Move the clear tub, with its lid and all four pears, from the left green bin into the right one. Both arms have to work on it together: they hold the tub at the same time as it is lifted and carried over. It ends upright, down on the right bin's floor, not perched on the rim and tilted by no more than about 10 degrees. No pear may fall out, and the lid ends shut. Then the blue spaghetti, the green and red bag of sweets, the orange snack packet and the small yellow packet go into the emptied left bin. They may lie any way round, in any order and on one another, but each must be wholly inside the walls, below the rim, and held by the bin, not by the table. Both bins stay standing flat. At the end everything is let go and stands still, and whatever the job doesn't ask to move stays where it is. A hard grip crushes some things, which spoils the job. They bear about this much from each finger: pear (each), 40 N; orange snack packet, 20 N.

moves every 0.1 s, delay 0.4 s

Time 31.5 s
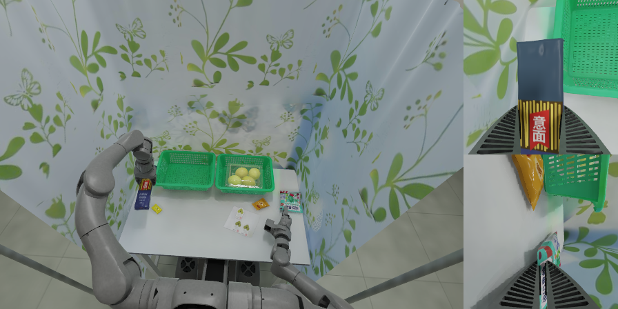C550 R592808414528537589511407535008e599745268 L397771426478597512598522502066e409652349

R497474502e504496499 L535504519502528501490
R496463502502499499493e509490498 L534504522502528502490e510496503
R494460497502497499493 L534504525502528503490
R492455494501496499493 L532501529503528504490
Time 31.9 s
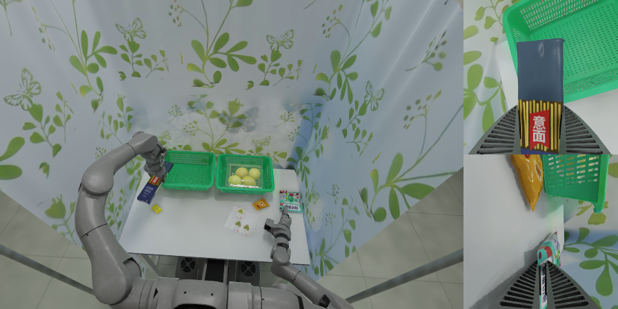C550 R590807414527538588512408536008e600744268 L412771436485595525588525460066e409650348

R490455491500495500493 L531501531504528504490
R490458491500495500493 L530502530503528504490
R490465490499496499493 L531502531503528504490
R493476492499497499493e506488493 L530503532503528505490
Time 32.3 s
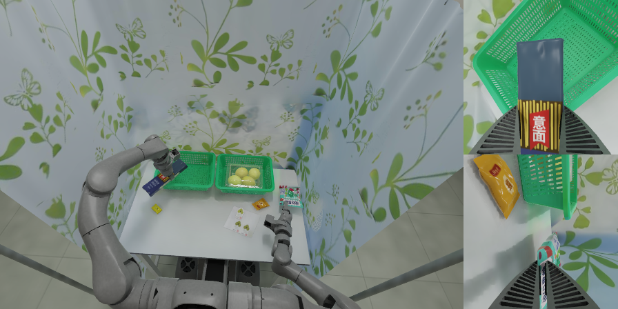C550 R588793414525536590511407535008e604740268 L423773444491594532568529433066e412650349

R496482495e501496491 L529504530503528505490
R497495495 L526510527502524504490
R498496499 L522516524501520504490
R501495501 L514529516501514503490
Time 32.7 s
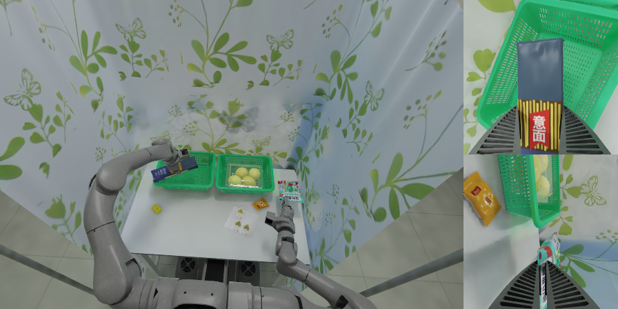C550 R585775412519536591508407535008e610730267 L436773457501592539530537412066e419652352

R501495501e495508492 L509538510501508501490e506534511
R501494501e493510491 L503544503500503501490e503535509
R501498500 L501546500
R501498501 L499542498
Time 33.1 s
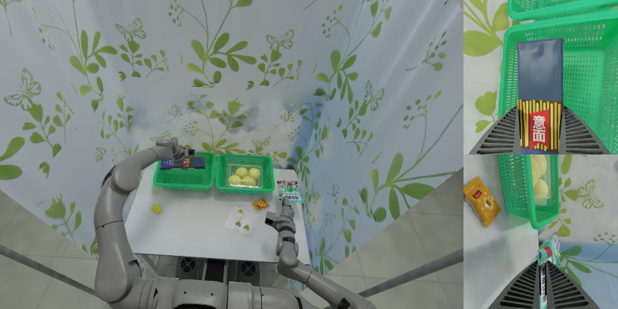C550 R583775410518538591508407537008e611729266 L444777466507591541504541409066e425659356

R501498501 L502535499
R501498501e494508492 L503525499
R500498501e493509492 L502518499
R500502499 L502511501
